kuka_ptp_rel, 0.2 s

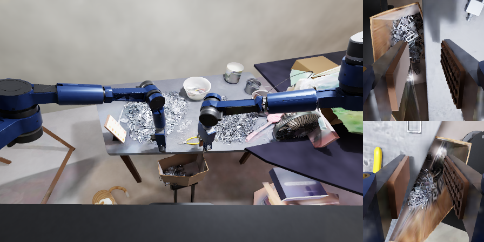R joints -14 81 -69 -98 -66 -41, 433 -110 44, 0 0 -100, -90 -43 0, 29. L joints 12 85 -53 91 -67 29, 427 92 43, 0 1 -100, 100 1 0, 26. Torso joints 135. Base. Camera 22 2 757, 63 0 -77, 0 -100 0

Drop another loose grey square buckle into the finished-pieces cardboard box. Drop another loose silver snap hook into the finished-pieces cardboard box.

R: PTP_REL {A1 -0.30, A2 -0.26, A3 0.64, A4 0.13, A5 0.24, A6 -1.45}
R: GRIP(29.2)
L: PTP_REL {A1 0.22, A2 -0.11, A3 1.02, A4 -0.29, A5 0.14, A6 5.58}
L: GRIP(27.1)
